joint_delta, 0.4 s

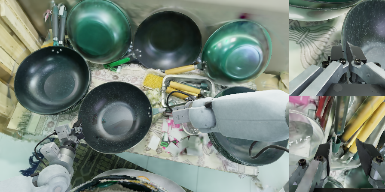R joints -110 -74 51 118 59 -27 1, 471 -137 113, 44 4 -90, 82 39 42, 34. L joints 110 -22 -18 -135 -68 -27 -49, 326 319 80, 83 14 -54, 34 -90 29, 7. Camera 131 -7 939, 39 7 -92, 19 -98 0

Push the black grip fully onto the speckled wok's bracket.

R382510530133475855019508 L500500500500500500500493
